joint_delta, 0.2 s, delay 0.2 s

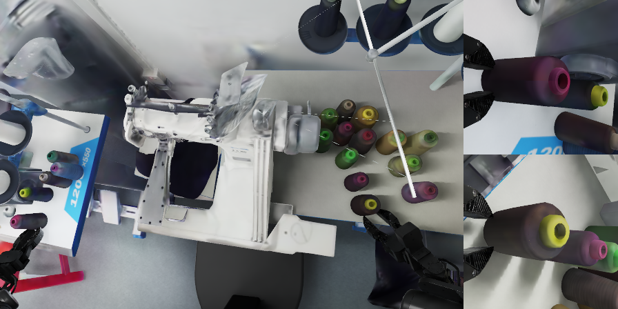R joints 31 -34 -27 -89 -7 7 55, 300 -469 28, 57 40 -72, 58 -82 0, 36. L joints 21 50 22 -30 39 -12 -50, 185 760 22, 73 8 -67, 11 -99 0, 28. Camera 296 -195 1051, 19 18 -97, 5 -98 -17

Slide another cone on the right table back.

R462546540387517665408499 L546492513356525590602499
